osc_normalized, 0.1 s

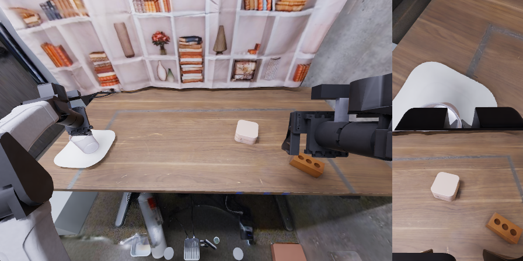R 335 -252 216, 73 -1 -68, -2 -100 -1, 74. L 508 488 86, 57 26 -78, 42 -91 0, 4. Camera 89 22 545, 69 2 -72, 1 -100 -1

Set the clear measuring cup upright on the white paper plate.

[0.000, 0.000, 0.000, 0.000, 0.000, 0.000, -0.99, 0.000, 0.000, 0.000, 0.000, 0.000, 0.000, 1.00]
